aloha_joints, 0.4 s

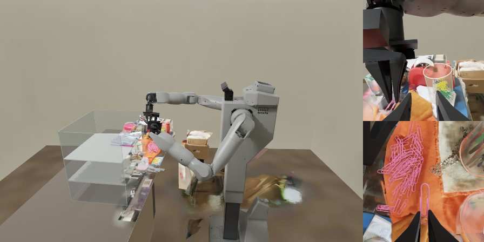R joints -93 -23 82 66 -21 -28 81, 716 42 179, 0 44 -90, 97 24 11, 9. L joints 37 26 -13 -93 30 23 69, 647 93 216, 14 -99 1, -97 -14 -18, 28. Torso joints -158. Base. Head 0 34. Camera 260 1782 851, 10 -93 -34, -99 -11 0
[0.643, 0.457, -0.220, -1.618, 0.524, 0.401, 1.202, 0.31, -1.631, -0.404, 1.427, 1.157, -0.374, -0.490, 1.417, 0.10, -0.158, 0.000, 0.000, 0.000, 0.000, 0.589]

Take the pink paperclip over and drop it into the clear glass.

[0.668, 0.423, -0.232, -1.565, 0.522, 0.398, 1.192, 0.30, -1.615, -0.495, 1.377, 1.241, -0.456, -0.500, 1.375, 0.06, -0.158, 0.000, 0.000, -0.001, 0.000, 0.587]
